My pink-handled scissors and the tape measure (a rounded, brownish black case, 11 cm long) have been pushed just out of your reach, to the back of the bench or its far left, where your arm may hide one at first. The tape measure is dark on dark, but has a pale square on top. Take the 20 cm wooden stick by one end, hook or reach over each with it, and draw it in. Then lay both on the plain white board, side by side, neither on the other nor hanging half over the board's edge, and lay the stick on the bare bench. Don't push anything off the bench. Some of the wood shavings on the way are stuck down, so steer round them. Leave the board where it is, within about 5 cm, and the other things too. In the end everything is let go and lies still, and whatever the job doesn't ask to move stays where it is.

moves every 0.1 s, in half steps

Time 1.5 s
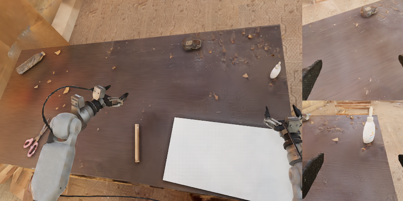C561 R572730336501527596600502498101e563722172 L406692359539558571587501452101e360653214

L502502500500500502500e500498502
L508506501501504508500e500494506
L518514501503510516500e499488512
L528520502504514522500e499482518
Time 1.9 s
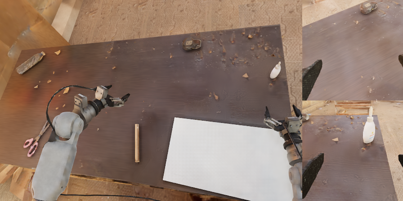C561 R572730336501527596600502498101e563722172 L407694359537561571585509448101e360652216

L536524501506518529500e498476522
L542530499507522535500e498470526
L546532498509526541500e498464528
L549534494508530545500e500460530
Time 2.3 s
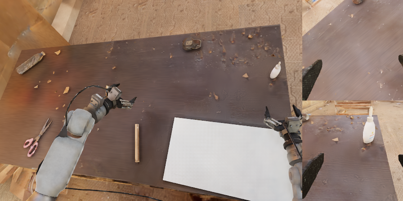C561 R572730336501527596600502498101e563722172 L414700360530566569569534437101e360645221

L551536488510534547500e502454530
L548536482512538549500e502448528
L548542472512544553500e504444528
L545542464512546553500e508436527
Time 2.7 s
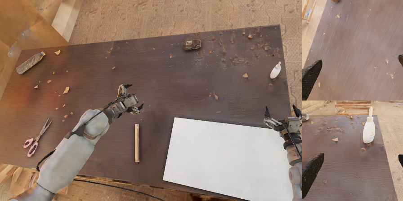C561 R572730336501527596600502498101e563722172 L423707356524569568531561427101e360634227

L538540457512548555500e510432523
L532542448510552555500e512432521
L525544438506554553500e515430515
L514546427504554552500e517428509
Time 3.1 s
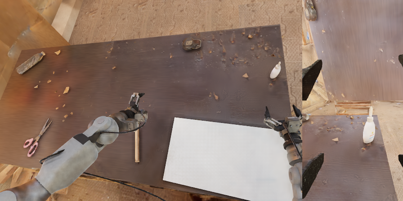C561 R572730336501527596600502498101e563722172 L427716346520573565475568431101e363620231

L505546418502554550500e520428506
L495546411498552548500e522428500
L482544406496550546500e524430496
L474540400492548544500e527430490
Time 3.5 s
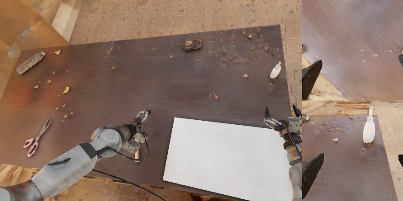C561 R572730336501527596600502498101e563722172 L425724329516580558430551450101e368606231

L464538395491546541500e527434486
L458532396489542537500e528438482
L454528396487538533500e528444480
L452520400487534531500e528448478
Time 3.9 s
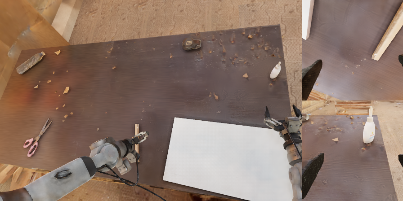C561 R572730336501527596600502498101e563722172 L416730309510587548407525473101e373594227

L453516406486528527500e526454478
L457512412486524523500e524460478
L460506425488522521500e522466480
L467504433489518517500e520472482
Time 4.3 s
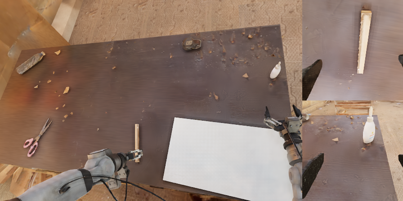C561 R572730336501527596600502498101e563722172 L407733292502592538401506489101e378586223

L476502448491512511500e515478485
L483502461493508507500e511484489
L490500477496506506500e507490493
L497500490e504496496
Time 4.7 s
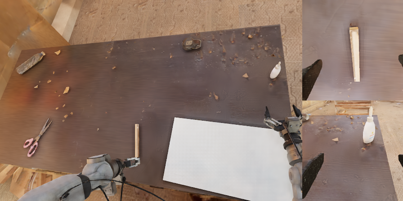C561 R572730336501527596600502498101e563722172 L403733286499594535400501495101e380583222

hold
hold
hold
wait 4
L503524508516500499460
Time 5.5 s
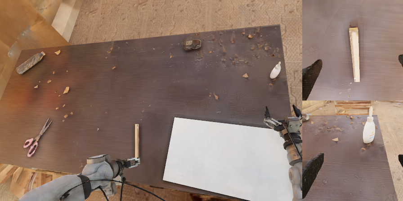C561 R572730336501527596600502498101e563722172 L403733287498593538400500496096e379585222

L505550518530500500460
L510572503526498498460
L508574503524498498475
L502568500516498499487
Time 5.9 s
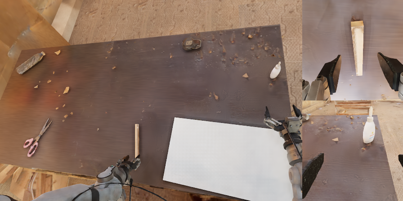C561 R572730336501527596600502498101e563722172 L405745291498582557400501496050e369600227

L498566496506498500495
L498548500
L496534500
L496516502500500500460
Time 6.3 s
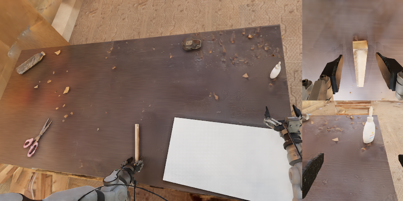C561 R572730336501527596600502498101e563722172 L405753291498581558400501496041e365612228

L496506502500500500460
L498502502500500500465
L498502500500498500483
L498502500500498500483
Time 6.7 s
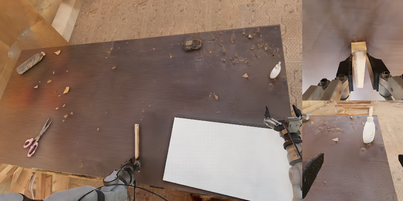C561 R572730336501527596600502498101e563722172 L404753291498581558400501496019e365611228

L500502500500500500483
L502470502
L503436506
L516412521
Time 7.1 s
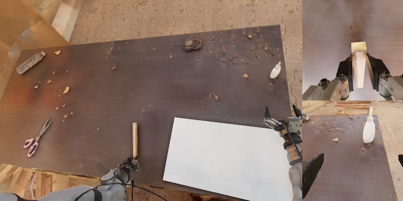C561 R572730336501527596600502498101e563722172 L404746291497582557400500495019e368604227

L527406532
L522440524
L511476513
L502498500
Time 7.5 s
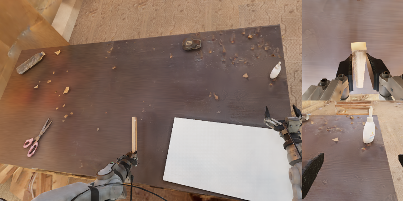C561 R572730336501527596600502498101e563722172 L407737295498581558400501496019e372595225

hold
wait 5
L494500502e502498502
L471500510498496504490e505492506
L436500525497492510490e513486517
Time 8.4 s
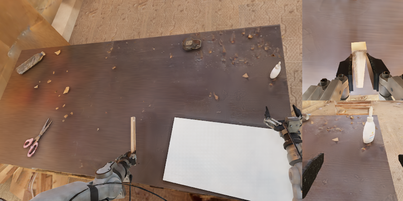C561 R572730336501527596600502498101e563722172 L404736296496582557400499494019e373594226

L406496545499488514490e518480530
L385490561501486518490e525474542
L373480580502486520490e532472553
L369466602505486518490e539470563
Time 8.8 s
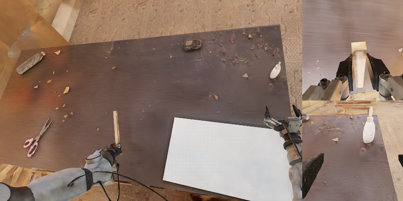C561 R572730336501527596600502498101e563722172 L381734308481581556402489483019e378589235

L377452628509486517490e546474574
L397438656511486515490e553480587
L433432681515488511490e558490597
L477430707520494506490e566502606
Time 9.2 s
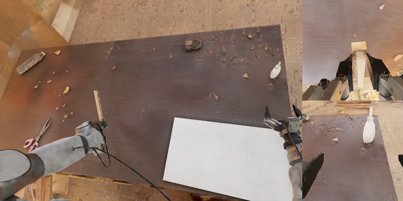C561 R572730336501527596600502498101e563722172 L364722340469574559406484471019e390585252

L532440723522498496490e571516610
L585452734525500486490e575532614
L641468734524504476490e579548615
L692488724523506466490e581564611
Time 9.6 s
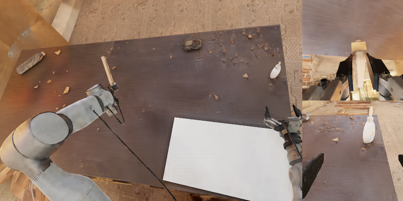C561 R572730336501527596600502498101e563722172 L386713386479568571405503469019e405592274

L734504706524506458490e582580605
L764520678520508449490e581594595
L779530645515506441490e580604583
L776532615511502437490e577610570
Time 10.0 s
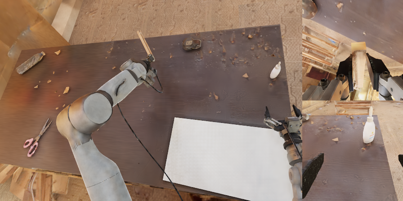C561 R572730336501527596600502498101e563722172 L440717419507561579413543474019e421610292

L764532588507500434490e574614556
L740530562503496434490e569614542
L705526545501492436490e562610529
L670524532499490438490e557604519
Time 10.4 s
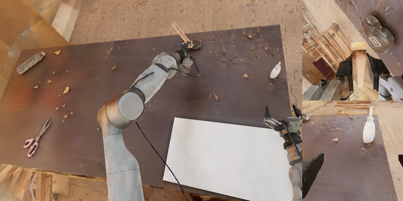C561 R572730336501527596600502498101e563722172 L488722431531550581444578473019e435631300

L631522521496486446490e549594510
L595520516496486454490e540580503
L569516514497488462490e532566499
L539516509498490474490e522548498
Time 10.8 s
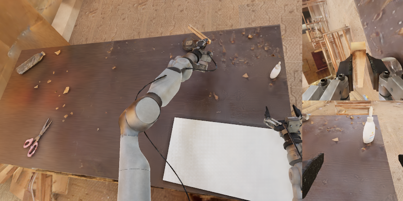C561 R572730336501527596600502498101e563722172 L508726433539542582473590467019e443646301

L518510505499492484490e512528497
L504502504498496494490e504510498
L496500504
L496498504
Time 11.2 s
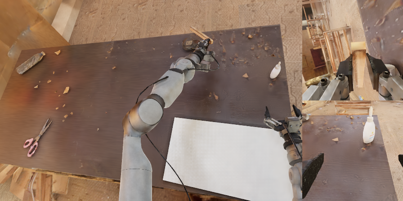C561 R572730336501527596600502498101e563722172 L510727433539541583479591465019e445648301

L496498502
L496498502
L496498504
L496500504
L496500502
hold
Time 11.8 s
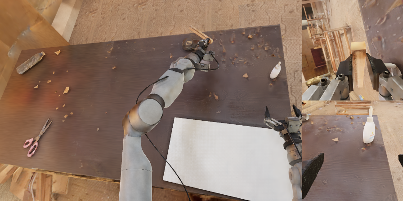C561 R572730336501527596600502498101e563722172 L510726434538540583479591465019e445649301

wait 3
L520522496
L543542491500502500490
L545544488
L520542496
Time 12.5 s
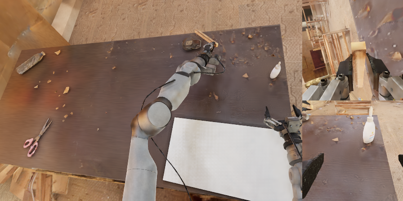C561 R572730336501527596600502498101e563722172 L516733432539541582478591465019e450655300

L500544504
L498532502
L487524507500494500490
L479514516502490500490
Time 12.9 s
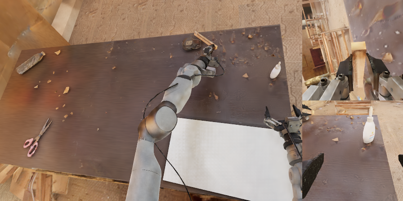C561 R572730336501527596600502498101e563722172 L514739433537540584479591465019e454662298

L483514513502492500490
L490508505500486500490
L488502501498478500490
L503502490498478500490
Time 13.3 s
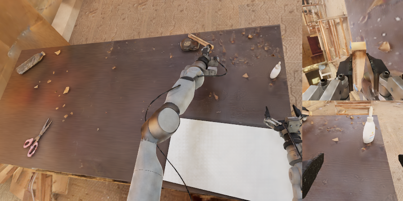C561 R572730336501527596600502498101e563722172 L510741435525540588483591463019e456663298

L509500485500478498490
L512502481498482498490
L512504479498484500490
L507498487500488500490
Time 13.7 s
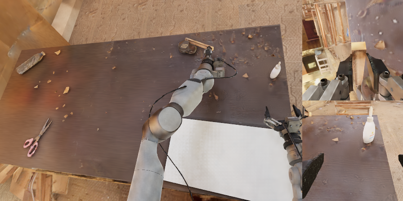C561 R572730336501527596600502498101e563722172 L510741432513540591489591461019e457661298

L509498487500492498490
L501496488500490498490
L501498486500490500490
L503500490
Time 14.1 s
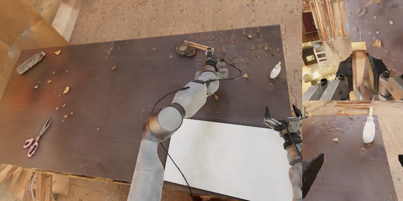C561 R572730336501527596600502498101e563722172 L510741429506540591492592461019e458661298

L506500495
L504496498
L502496500
L502496502
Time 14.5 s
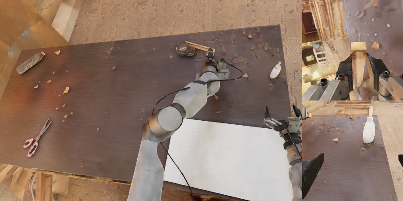C561 R572730336501527596600502498101e563722172 L510741429507540591492591461019e458661298

L500496502
L500496502
hold
hold
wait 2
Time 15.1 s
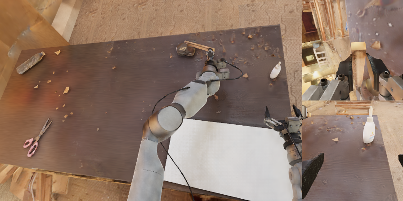C561 R572730336501527596600502498101e563722172 L510741429506540591492592461019e458660298

L493500485500492500490
L486500473500484500490
L485504457498484498490
L480504448498486498490
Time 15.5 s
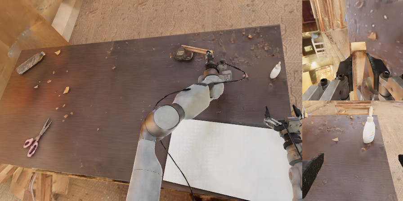C561 R572730336501527596600502498101e563722172 L507740425498539592496592461019e456659299

L471506441498490500490
L469506437498492500490e457466509
L478506450e477464508
L478502452
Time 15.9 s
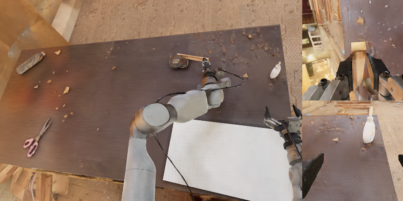C561 R572730336501527596600502498101e563722172 L500740413492540591499592460019e448653300

L464500445
L457506436e465454505
L477506456e490462503
L481504462
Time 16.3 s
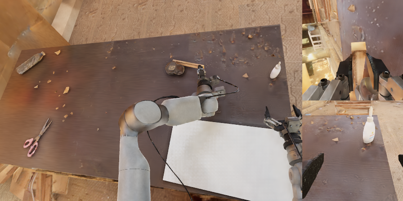C561 R572730336501527596600502498101e563722172 L494740404492540591499592460019e442645301

L473500458
L464506447e476466500
L466506445498504500490e484458501
L465502443500506502490
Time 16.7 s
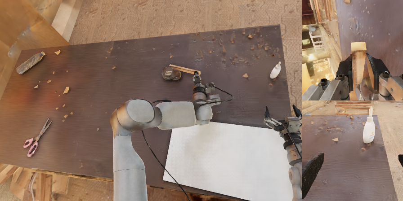C561 R572730336501527596600502498101e563722172 L487740394493539592499592461019e437639301

L457504436498504502490
L459508436e482464497
L463506439498504500490e494460498
L463502439500506502490
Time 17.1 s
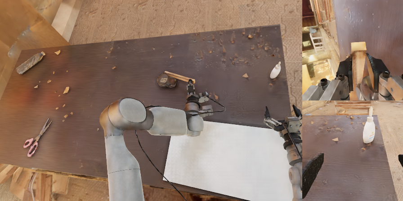C561 R572730336501527596600502498101e563722172 L479740383495539592498592461019e433633300

L459506438
L475478468e500450494
L492446495e519422493
L489412509
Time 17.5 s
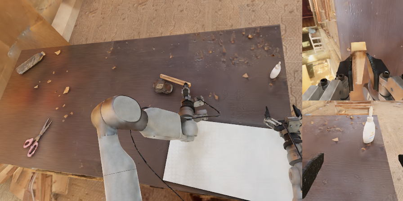C561 R572730336501527596600502498101e563722172 L474733377496540591497591460019e431624299

L470410498
L474448494e491438481
L492482497e510472495
L502502496
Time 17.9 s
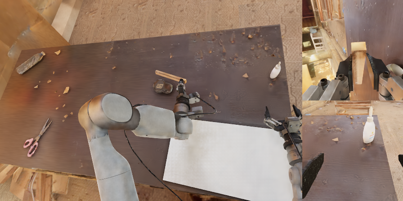C561 R572730336501527596600502498101e563722172 L471724377496540592497592460019e430614296

hold
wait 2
L498500502500502502490e498498500
L491498507502502502490e496498500
L479496516504502504490e492500497
